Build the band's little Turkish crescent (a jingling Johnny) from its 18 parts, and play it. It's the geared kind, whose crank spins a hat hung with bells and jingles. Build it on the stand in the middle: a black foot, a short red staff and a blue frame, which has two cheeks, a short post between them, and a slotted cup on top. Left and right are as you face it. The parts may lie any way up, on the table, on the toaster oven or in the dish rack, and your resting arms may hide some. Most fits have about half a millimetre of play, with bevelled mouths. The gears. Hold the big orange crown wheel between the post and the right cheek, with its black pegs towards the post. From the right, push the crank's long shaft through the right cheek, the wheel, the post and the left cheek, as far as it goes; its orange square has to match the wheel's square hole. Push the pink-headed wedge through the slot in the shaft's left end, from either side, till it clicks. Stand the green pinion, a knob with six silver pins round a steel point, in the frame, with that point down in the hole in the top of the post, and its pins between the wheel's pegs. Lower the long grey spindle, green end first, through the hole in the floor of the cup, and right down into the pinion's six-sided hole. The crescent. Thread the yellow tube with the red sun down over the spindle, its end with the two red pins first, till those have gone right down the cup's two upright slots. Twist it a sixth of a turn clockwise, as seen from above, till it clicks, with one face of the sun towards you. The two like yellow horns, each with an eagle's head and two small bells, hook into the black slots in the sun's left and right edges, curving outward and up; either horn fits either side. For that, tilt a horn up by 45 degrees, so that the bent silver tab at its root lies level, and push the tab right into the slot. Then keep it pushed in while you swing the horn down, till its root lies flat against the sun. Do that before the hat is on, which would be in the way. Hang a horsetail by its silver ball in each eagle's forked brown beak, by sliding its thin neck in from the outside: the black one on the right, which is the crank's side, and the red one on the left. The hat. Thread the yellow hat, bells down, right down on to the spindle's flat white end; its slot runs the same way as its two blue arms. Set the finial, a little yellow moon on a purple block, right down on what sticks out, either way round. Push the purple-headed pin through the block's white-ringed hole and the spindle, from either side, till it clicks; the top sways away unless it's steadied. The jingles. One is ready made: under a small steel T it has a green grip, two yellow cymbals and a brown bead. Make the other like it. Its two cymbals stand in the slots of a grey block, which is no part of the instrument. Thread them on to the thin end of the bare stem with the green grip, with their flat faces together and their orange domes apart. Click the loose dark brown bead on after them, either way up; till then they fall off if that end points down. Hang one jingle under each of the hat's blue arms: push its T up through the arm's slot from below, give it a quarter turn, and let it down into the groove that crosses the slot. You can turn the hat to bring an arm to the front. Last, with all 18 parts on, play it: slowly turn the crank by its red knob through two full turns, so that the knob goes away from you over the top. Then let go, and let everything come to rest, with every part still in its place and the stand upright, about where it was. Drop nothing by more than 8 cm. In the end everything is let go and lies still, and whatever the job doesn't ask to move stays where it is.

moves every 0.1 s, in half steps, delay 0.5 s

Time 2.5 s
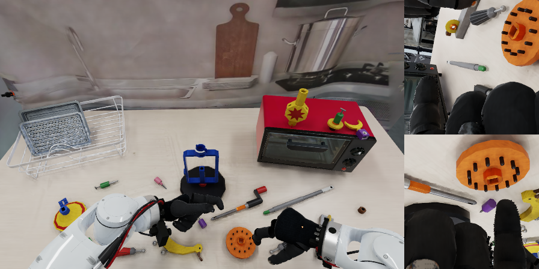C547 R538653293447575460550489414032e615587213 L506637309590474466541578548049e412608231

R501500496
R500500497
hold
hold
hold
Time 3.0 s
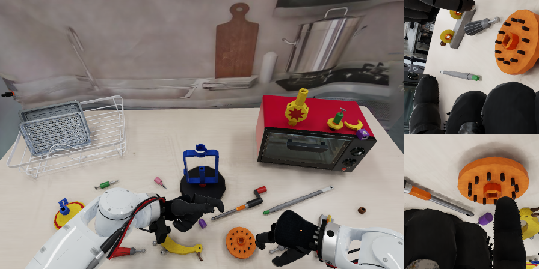C547 R540655291458581460554487417028e616586214 L506638309588472462543580541049e412608235

hold
R481508521500502510500
R461514543502504520500
R458516551504504521500
R464516543502504517500
R470516535502504514500
R475514529501502511500
R480512522501502508500
R486508517501502506500
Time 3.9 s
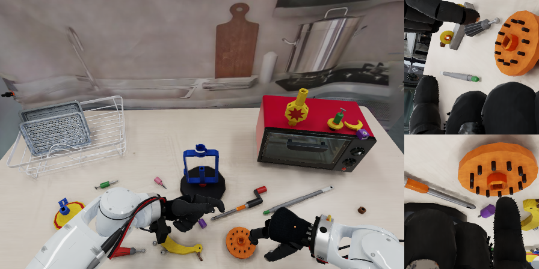C547 R534657297449577462554494416028e611593216 L507638309588472462543581541049e413608235

R489510507
R492512504500500503500
R492512501
R493512502
R492512501
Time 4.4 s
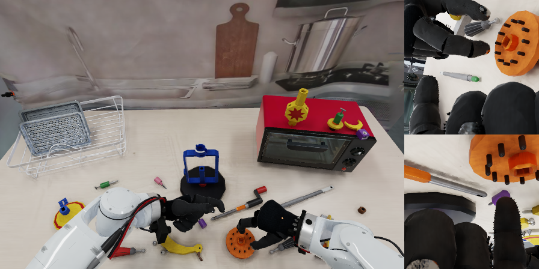C547 R528660303441572463552499415028e605601219 L507638309588472462543581541049e413608235

R492512501
R495506503
R498502503
hold
hold
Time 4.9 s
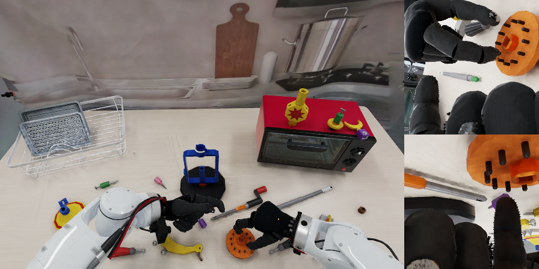C547 R527663303440571463552500415028e603603220 L507638309588472462543581541049e413608235

hold
R499506502
R500510503
R502510501
R500510500
R497512498
R497510498499500502494
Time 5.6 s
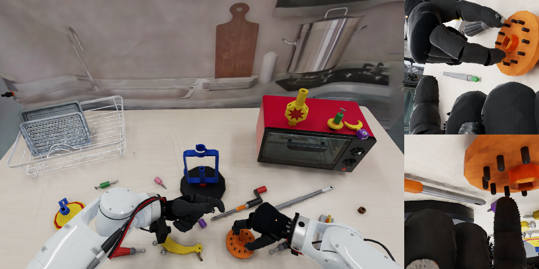C547 R526665303440571463552500415028e602604221 L507638309588472462543581541049e413608235

R498510496498500499494
R501508496498500499478
R502506497498500499480
R502504497498500499485
R502504497498500499485
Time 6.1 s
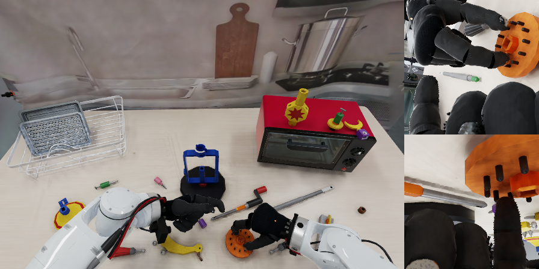C547 R525666304439571464552501415026e601604221 L507638309588472462543581541049e413608235

R501504498498500499485
R501504498
R501504498
R501504498
R501504498
R501504498
R501504498
R501504498
R501504498
R501504498
R501504498
R501504498
R501504498
R501504498
R501482498 L471492505499492502494
R501462498 L443484511500482503494
R500460503 L447488512502484504500
R483450512508502503490 L451484510500486503500
R469438516509504505490 L440480511500484503500
R472444513508504506490 L449486510502486504500
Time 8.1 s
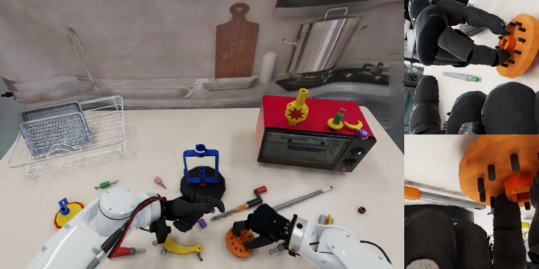C547 R525666303440571463552499415018e601604221 L505638309589471464543581541046e411607234

R460462519509506507490 L457488509500488503500
R443472524511508509490 L453486508502486501500
R432470525511506511490 L446486511502484504500
R432470528513506510490 L447484509500486503494
R431470529514508511490 L449484510500486503494
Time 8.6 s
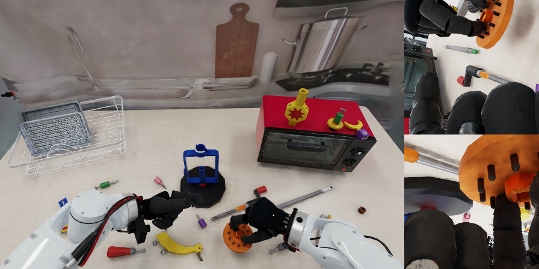C547 R522655305438571466550503414018e601604220 L491634312594475477534582547043e405603226

R429470528514508511490 L446486511502484504500
R458480518509504507490 L468490505500490503500
R457480519509504507490 L468490505500492503500
R445478528511508509490 L455486508500488503500
R428470527513508513490 L444486512502484504500
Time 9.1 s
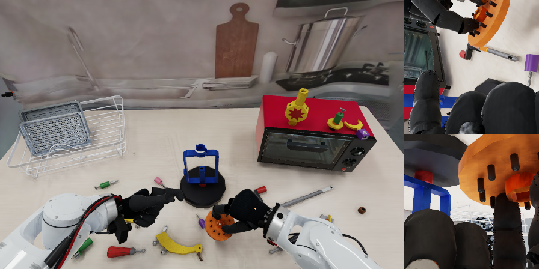C547 R508651310433570476544513411018e595609220 L480630314596476487527582550039e400600221

R458480518509504507490 L468492505500490503500
R458480518508504506490 L468490505500492503500
R446476526511508509490 L457486509500488503500
R428470527513508513490 L444484512502484504500
R458482518508504506490 L468490505500492503500
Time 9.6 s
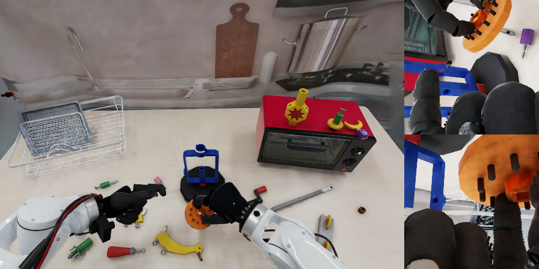C547 R495647316427568487538523410018e585614222 L470627316597478498520582553037e397597216

R458480518508504506490 L468490505500492503494
R448476527512508507490 L458486508500488503494
R435472525514506511490 L451486510502486504500
R458482518509504507490 L468490505502490501500
R468486515506504505490 L473492505502492501500
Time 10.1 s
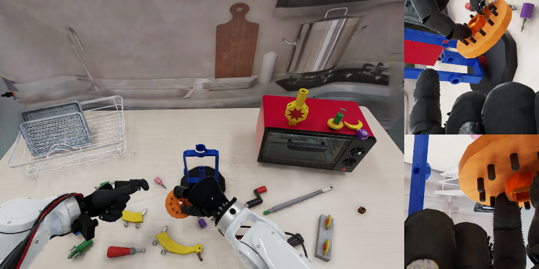C547 R482643321423564496531532411018e575618226 L460625318598479508513583555037e395594211

R469482516506504505490 L473492505500492503500
R466480514507504508490 L475492506500494503500
R474484513506504505490 L479492504502494501500
R480488509505502504490 L482494504
R483486509505502504490 L486496502499496502500
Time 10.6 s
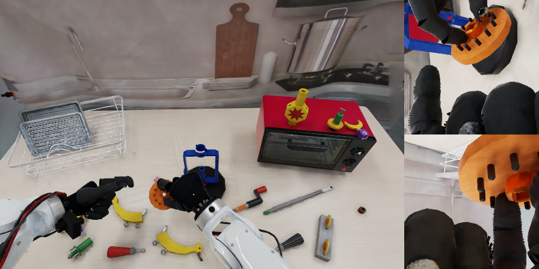C547 R471640325421560505525540412018e566620229 L451622320597481516507583556031e394592208

R485486509505502504490 L489496501
R485486509505502504490 L489496501
R487488510505502504490 L489496501502496501500
R487488507505502504490 L488498503
R491488505 L493498502
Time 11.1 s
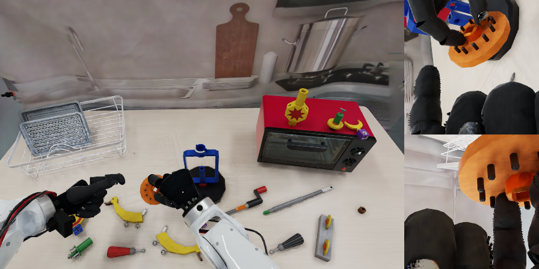C547 R464638328419558510521544413018e560620231 L446620321596482522503583556031e394591206

R495490503 L496498502
R499490504
R499490504
R499490504
R500490503
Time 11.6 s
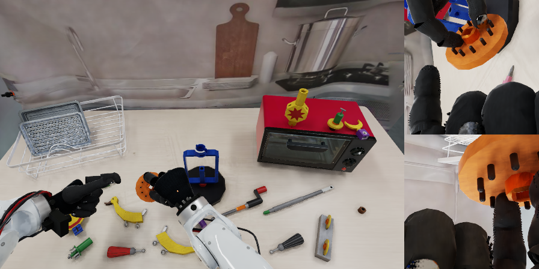C547 R461638329418557512519546413018e557620233 L444620322596482524501583556031e394591205

R500492503
R500494503
hold
hold
hold
hold
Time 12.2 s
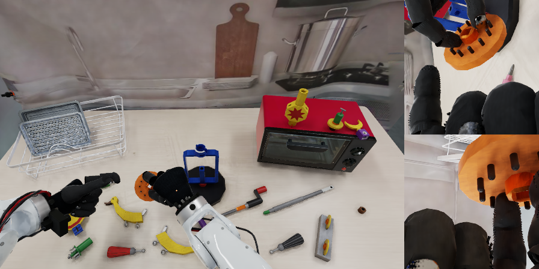C547 R461637329418556513519547414018e557620233 L444620322596482524501583556031e395591205

L502526504501484506500
L504552508500470510500
L514568501497466510500
L515564504499468512500
L514538498499482504500
L514532501498486503500
L511536509499480507500
L516532505499484504500
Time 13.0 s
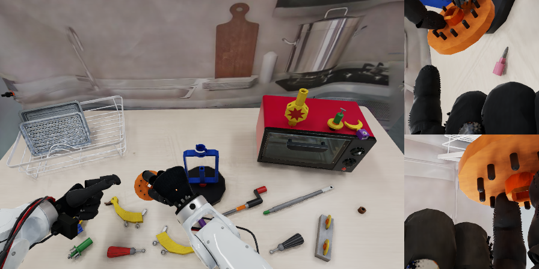C547 R461636330418556513519547414018e557620233 L443628324591489541485581556031e400595202

L519520508499492502500
L520510510
L520504510500498500500
L515504510
L517504508
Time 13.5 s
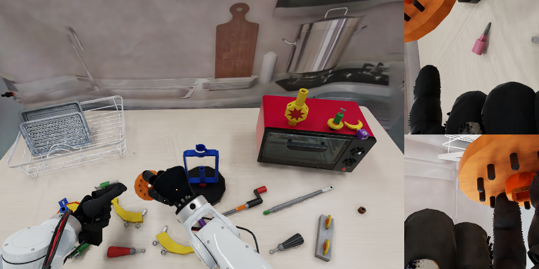C547 R461636330418556513519547414018e557620233 L445637325583494555471580552031e409601199

L514502508
L514502508
L512502507
L510502503
L506502499
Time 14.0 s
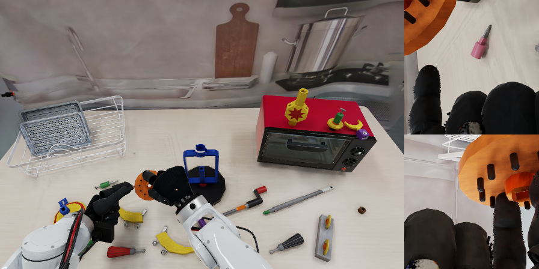C547 R461636330418556513519547414018e557620233 L448639328582495558469580551031e412604201

hold
hold
L503500500500498500470
L503500500500498500470
hold
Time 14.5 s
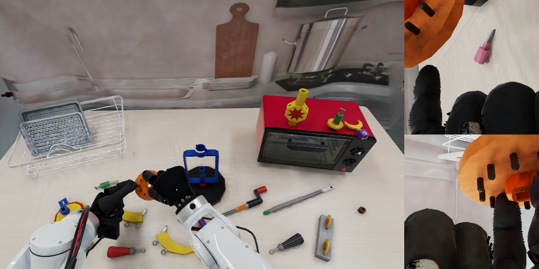C547 R461636330418556513519547414018e557620233 L451639329582495558469580551031e414606203

hold
hold
hold
hold
hold
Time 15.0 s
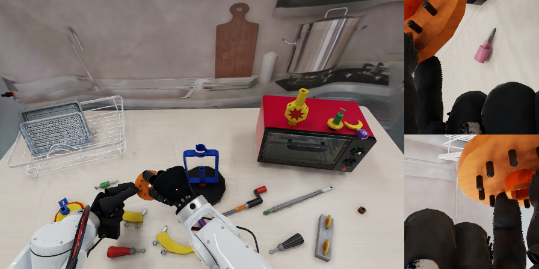C547 R461636330418556513519547414017e557620233 L451639329581495558468580551007e414606203

hold
R498500499500500500514
R498500499500500500510
R498500499500500500507
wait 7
R507486491500498500505
R516472482500498500505
R546464480
R569462481497502498500 L493500502
R580486492494502495500 L493500502
R578508498491500495500 L494500501
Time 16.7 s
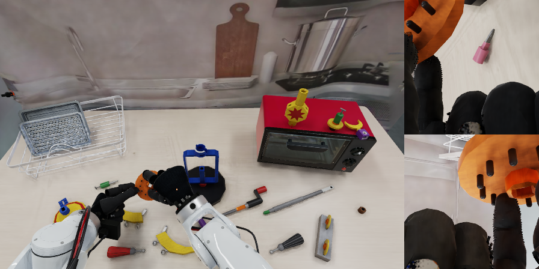C547 R461635329418556512519547414023e559620232 L451639329581495558469580551007e414606203

R576522504489500494500 L496500502
R575526505491500493500
R575530505489498491500
R577534505489498491500
R553522507494500495500
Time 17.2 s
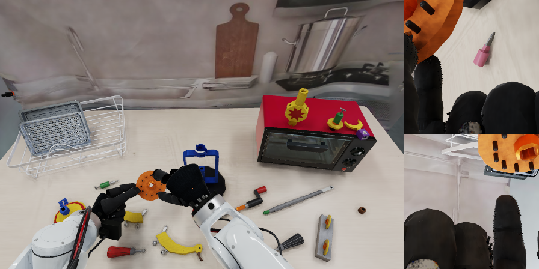C547 R473629324418557509521545413025e568620227 L451639329581494558469580551007e414606202

R553522507492502494506
R565528505488500493506
R578534508489500491500
R553524507494500495500
R553526507492500494500
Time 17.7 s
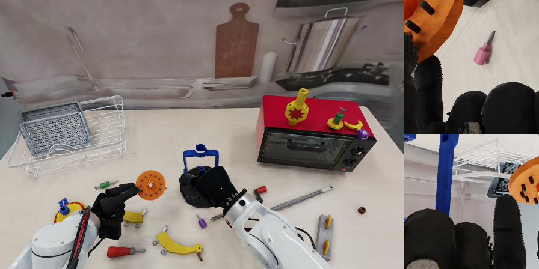C547 R490635324421562501526535410025e580616225 L451639329581495558469580551007e414606203

R565528505491498493500
R581534508489500491500
R556524506492502494500
R555524505492500494500
R563528504491498493500
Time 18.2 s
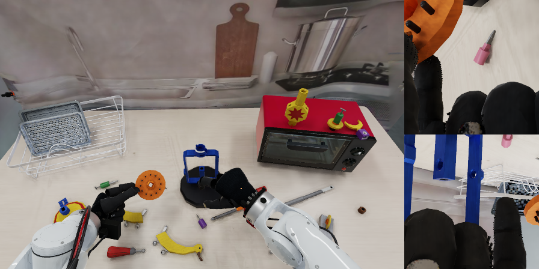C547 R502641324424564493530526408030e587613224 L451639329581495558469580551007e414606203

R581534510490500490500
R554520509492502494500
R557520509492502494500
R565524505491498493500
R577530510492500491500
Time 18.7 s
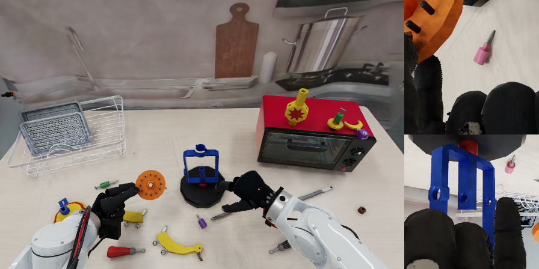C547 R514647324427567487533518407030e593610225 L451639329581495558469580551007e414606203

R555520511494500495500
R547514509494500495506
R544512509494500495506
R544514509497502495500
R537512509498502496500
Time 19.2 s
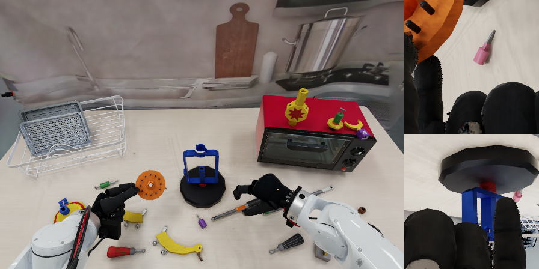C547 R530655324431570479536507407030e599606226 L451639329581495558469580551007e414606203

R532508508497502498500
R528504507
R525504507498502496500
R522504507
R522504507500500497500
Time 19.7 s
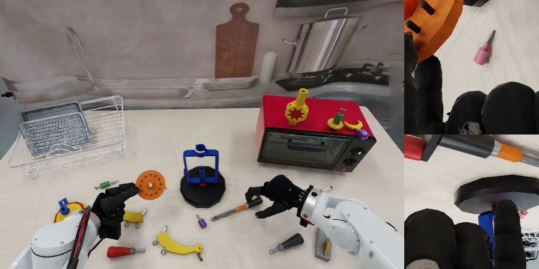C547 R537658324433570474538502407035e601604228 L451639329581495558469580551007e414606203

R523504506498500499500
R521502506
R513500506
R509498507
R508498506
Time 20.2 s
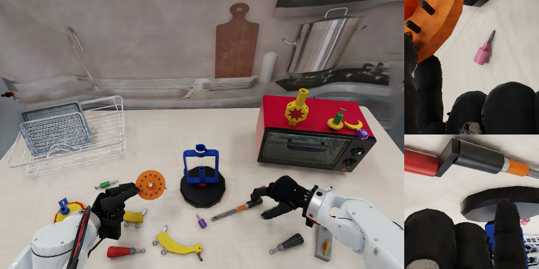C547 R541660324434570472538499408035e602604229 L451639329581495558469580551007e414606203

R508498506
R506498505
R505500504
R503500502
hold
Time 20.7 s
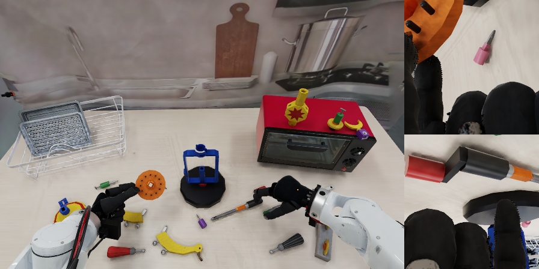C547 R543660325435570472539498408035e602603230 L451639329581495558469580551007e414606203

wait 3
R496512525500502497500
R492524545
R486524547498502499500
R488518531
R487520513
R486526504
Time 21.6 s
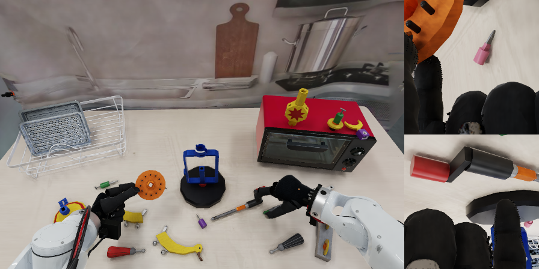C547 R544661327435571473537498407035e602604231 L451639329581495558469580551007e414606203

R484526500
R487520500
R491514498
R491512498
R491512495
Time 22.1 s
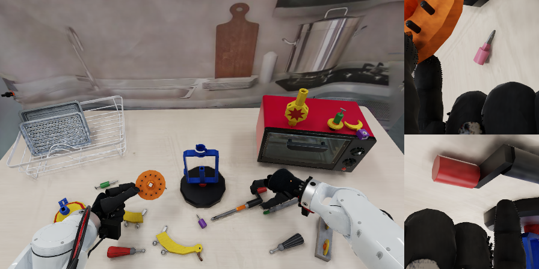C547 R542666334436572474536498407035e597606238 L451639329581495558469580551007e414606203

R489514494
R489516494
R489512494
R492506497499500502464
R494502498499500502464
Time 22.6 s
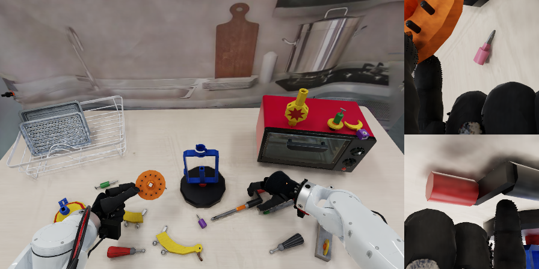C547 R541670335436572473536498407035e595608240 L451639329581495558469580551007e414606203

R497502498500500500488
R497504498500500500488
R495504496500500500488
R495504496
R498504496
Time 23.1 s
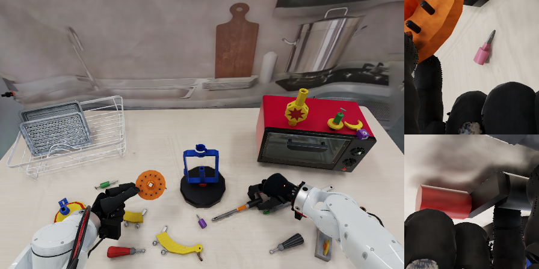C547 R540672334435571473536498407015e594608240 L451639329581495558469580551007e414606203

R498502496
R498502496
R500502497
hold
hold
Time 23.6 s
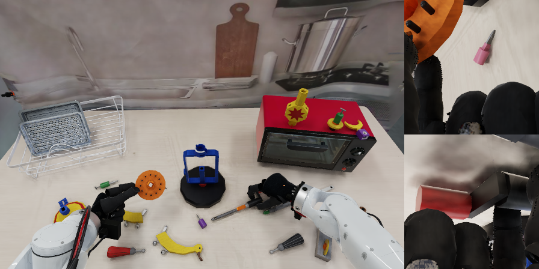C547 R539672335435571474536498407015e594608240 L451639329581495558469580551007e414606203

R501478498 L506500499507506511496
R501452498 L512500501515512522496
R502432507 L520498501519516525496
R501426511 L521498499520516523496
R504450508504504501490 L521496499520516523496
R504470508504504501490 L524496499520516523496
R503484505503504502490 L524494499520516523496
R505484509503506502490 L524494499520516523496
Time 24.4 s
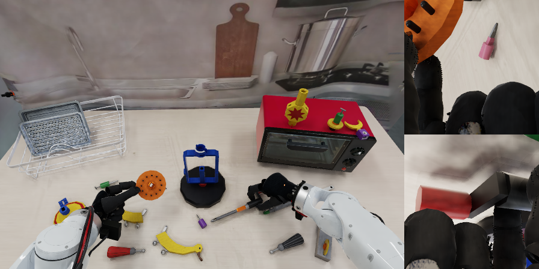C547 R539666333436571472536496407015e596607237 L452638330585501552462570560007e411605204

R507484508503506502490 L524492499521516522496
R507484508 L524492499521518522496
R508486506504504501490 L524492496521518522496
R509486507504506501490 L522490497521516522496
R508486506504506501490 L525492497520516523496
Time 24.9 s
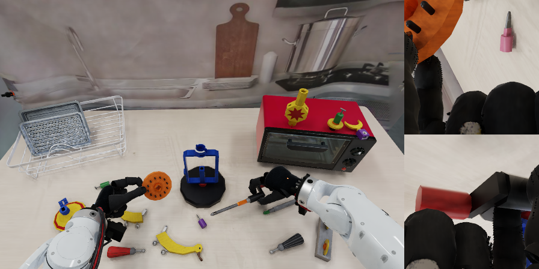C547 R539660333435571474534497406015e598606235 L457637330590510542458550576007e407602206

R508486506504504501490 L525492497520516523496
R509486507504504501490 L525492497519518520496
R511486509504506501490 L525494497519518520496
R511486509503506502490 L524494496520516523496
R509486507 L525494494520516523496
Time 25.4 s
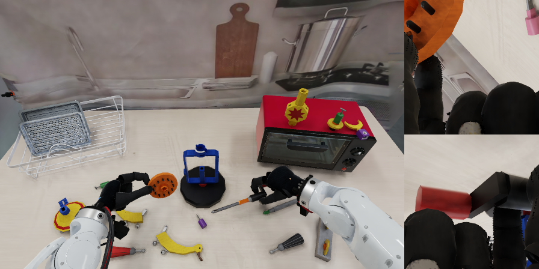C547 R540659333434572478530498405015e599606233 L462634330592523532463525589007e403600210

R510486510504504501490 L527496495520518523496
R511486511504506501490 L527496495520518523496
R511488511504506501490 L527498495518518522496
R511486511503506500490 L527498495518518522496
R510486513 L527500495518518522496
